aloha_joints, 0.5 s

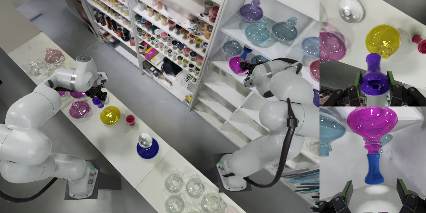R joints 31 -2 -47 -134 152 157 22, 616 -628 291, 93 -5 -38, 5 100 0, 87. L joints -9 -9 -9 -136 0 116 2, 403 351 228, -17 8 -98, -31 -95 -2, 54. Camera -149 -26 1308, 41 -1 -91, -4 -100 -1
[-0.152, -0.162, -0.149, -2.382, -0.008, 2.019, 0.029, 0.62, 0.549, -0.028, -0.813, -2.339, 2.647, 2.737, 0.377, 1.00]

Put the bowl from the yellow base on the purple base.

[-0.005, 0.127, -0.005, -2.030, 0.009, 1.917, 0.049, 0.16, 0.549, -0.028, -0.813, -2.339, 2.647, 2.737, 0.377, 1.00]
